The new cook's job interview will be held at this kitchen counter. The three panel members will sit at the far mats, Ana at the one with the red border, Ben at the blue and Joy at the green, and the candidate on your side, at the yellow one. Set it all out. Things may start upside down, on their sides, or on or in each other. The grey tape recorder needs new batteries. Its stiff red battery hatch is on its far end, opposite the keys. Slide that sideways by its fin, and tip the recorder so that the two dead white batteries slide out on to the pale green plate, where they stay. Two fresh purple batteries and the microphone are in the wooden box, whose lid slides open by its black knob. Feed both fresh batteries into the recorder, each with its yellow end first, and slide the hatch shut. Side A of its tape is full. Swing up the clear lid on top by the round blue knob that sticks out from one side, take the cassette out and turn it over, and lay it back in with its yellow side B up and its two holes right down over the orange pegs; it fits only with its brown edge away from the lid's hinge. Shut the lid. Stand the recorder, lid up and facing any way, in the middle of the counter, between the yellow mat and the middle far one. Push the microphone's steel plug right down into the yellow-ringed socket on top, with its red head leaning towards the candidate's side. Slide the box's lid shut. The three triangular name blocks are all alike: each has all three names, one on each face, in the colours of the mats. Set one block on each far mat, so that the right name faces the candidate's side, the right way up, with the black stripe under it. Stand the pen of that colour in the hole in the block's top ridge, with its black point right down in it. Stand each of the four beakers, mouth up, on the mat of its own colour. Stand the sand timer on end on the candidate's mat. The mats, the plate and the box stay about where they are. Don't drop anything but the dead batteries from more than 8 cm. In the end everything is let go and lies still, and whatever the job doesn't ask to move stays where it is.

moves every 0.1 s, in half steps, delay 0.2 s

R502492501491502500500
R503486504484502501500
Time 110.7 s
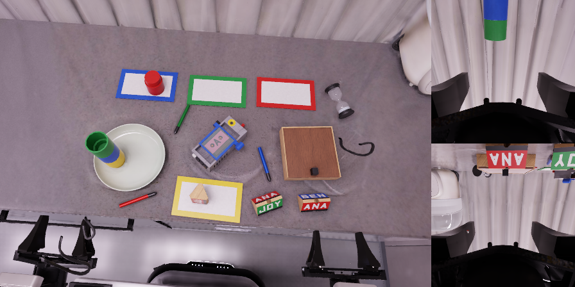C570 R568658258503507600400501503086 L422651266510492599401505510086

R505468513473504501500
R508440521467504500500
R508426535463504498500
R510428545461506499500
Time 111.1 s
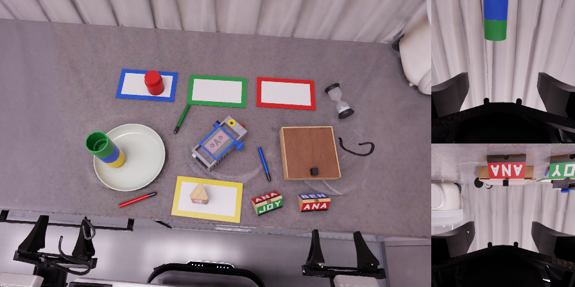C570 R568659258504520598400500504086 L422651266510492599401505510086

R510438558459506498500
R511444565457506497500
R500468555457500497500
R487492541460496496500
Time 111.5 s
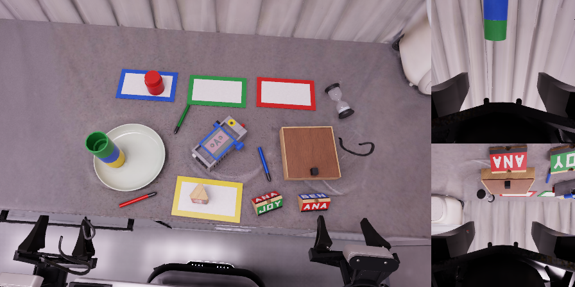C570 R569652265506544589400501506086 L422651266510492599401505510086

R462514520468486498500
R442524506473478501500
R449514500484480501500
R445514500487480500500
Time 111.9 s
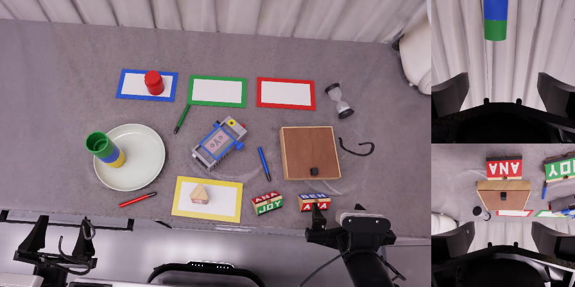C570 R565654271503565576400502501086 L422651266510492599401505510086

R437518503486478502500
R435524502484478501500
R437530503485478499500
R434532504485478499500
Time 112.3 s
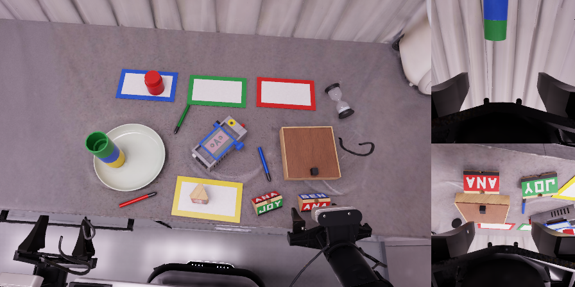C570 R555660270492572568401500488086 L422651266510492599401505510086

R436532505487478500500
R453520506491484500500
R463518507492488498500
R472518509493488497500
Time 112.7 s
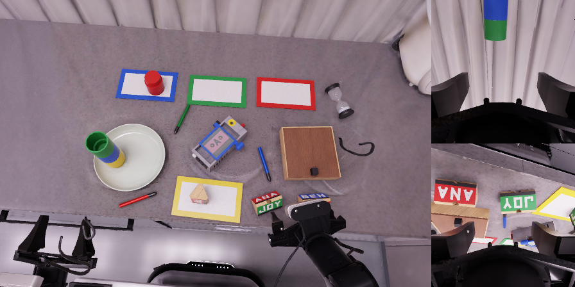C570 R545668271485579559403499476086 L422651266510492599401505510086

R476516509493490497500
R479512508495490497500
R481506507496490498500
R486498507501492498500
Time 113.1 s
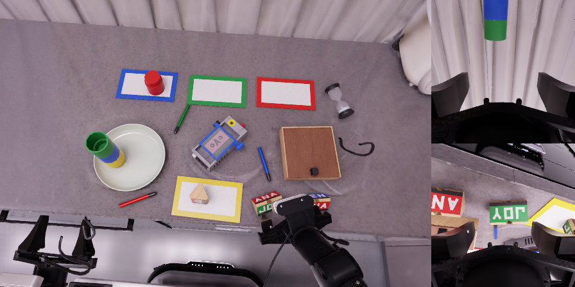C570 R541674271483584552404498471086 L422651266510492599401505510086

R490496506501494498500
R495496506499496497500
R497500505
R497500505497498496500
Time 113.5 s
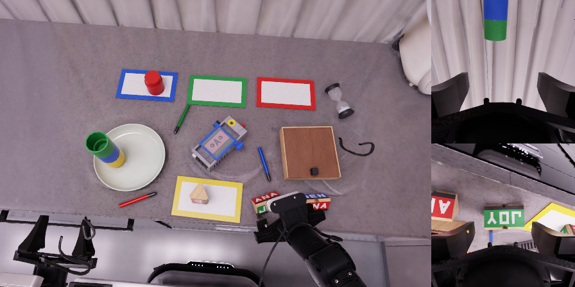C570 R539677272482585549405498469086 L422651266510492599401505510086

R497498505
R498494504
R498486504
R499484502
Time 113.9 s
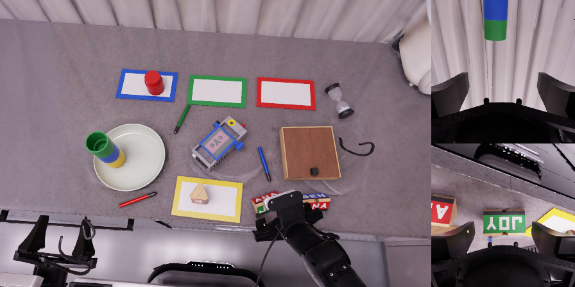C570 R539680272483587547405499468086 L422651266510492599401505510086

R499484502
R499484502
R499484502
R499486502
R501486503
R502488501
R502490501
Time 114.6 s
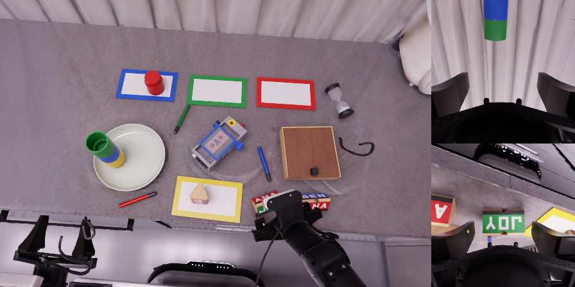C570 R538680272483587547405499468086 L422651266510492599401505510086

R502494501
hold
hold
hold
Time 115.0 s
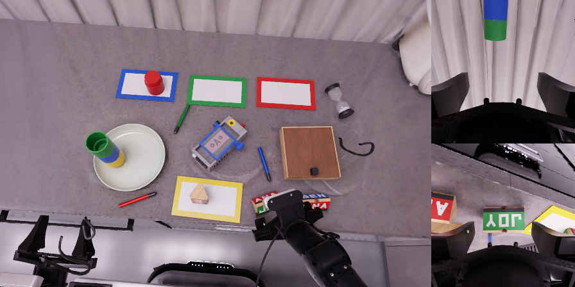C570 R539678273483586547405499468086 L422651266510492599401505510086

R498506510
R493514519504500502500
R491522524
R490532526502498501500
R492540521
R494542517
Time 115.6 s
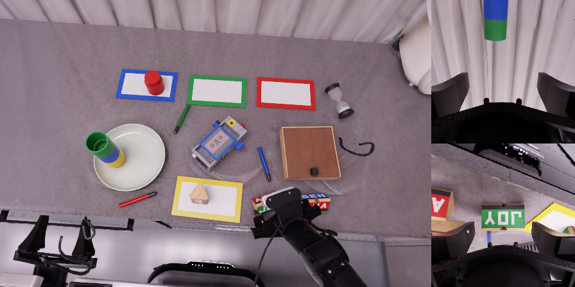C570 R537679275482585549406499467086 L422651266510492599401505510086

R497544512494502499500
R499546506492502498500
R502534501494502499500
R503522499
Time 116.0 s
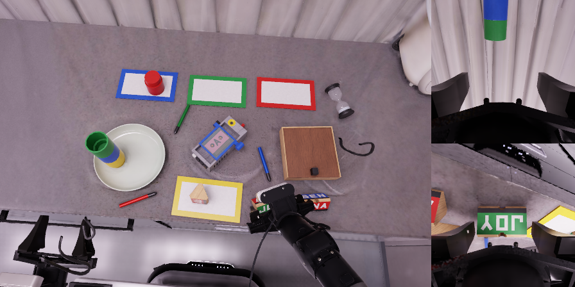C570 R536684278482586548406500466086 L422651266510492599401505510086

R504516500
R505514498
R504514497
R504510497
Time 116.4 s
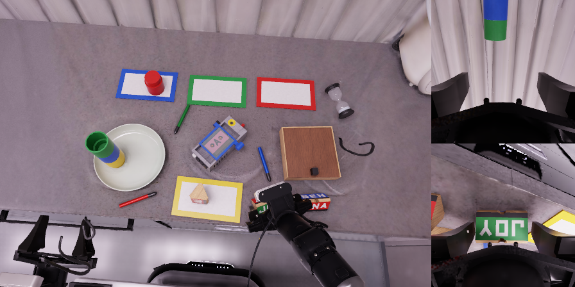C570 R536686278483587547406500465086 L422651266510492599401505510086

R501506498497502501460
R500504500500502500460
R500502500500500500460
R500502500500500500460
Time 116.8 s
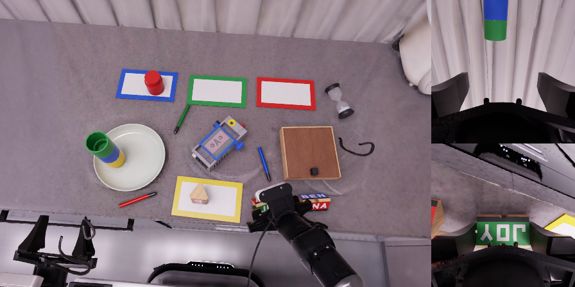C570 R536688278483587546406500466072 L422651266510492599401505510086

R500502500500500500460
R503488495496500498490
R505474489493500497490
R503464495496500498490
R499452502504500502490
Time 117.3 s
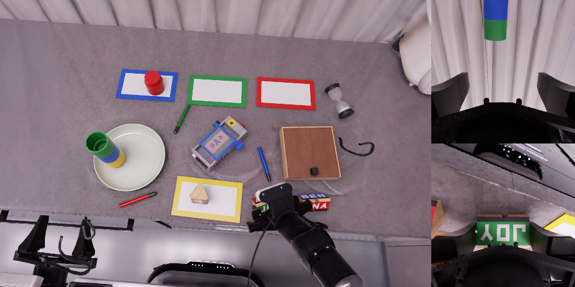C570 R537687278483587546406500467072 L422651266510492599401505510086

R496456509507500503490
R496466509505500503490
R497476505
R498480504
